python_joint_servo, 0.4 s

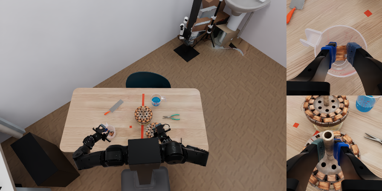R joints -3 59 -51 122 38 -37 -3, 223 -90 173, 76 29 -58, 37 -93 1, 14. L joints -8 -67 49 69 -43 -28 -20, 250 267 109, 60 -48 -64, -63 -78 0, 17. Camera -161 -8 1370, 48 -1 -88, -6 -100 -2
right.servo_j([-0.055, 1.030, -0.898, 2.122, 0.663, -0.644, -0.047])
right.gripper.move(0.014)
left.servo_j([-0.147, -1.169, 0.853, 1.212, -0.756, -0.488, -0.343])
left.gripper.move(0.017)

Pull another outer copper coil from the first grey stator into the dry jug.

right.servo_j([-0.127, 1.004, -0.825, 2.114, 0.650, -0.612, -0.086])
right.gripper.move(0.000)
left.servo_j([-0.161, -1.147, 0.854, 1.180, -0.740, -0.508, -0.354])
left.gripper.move(0.000)
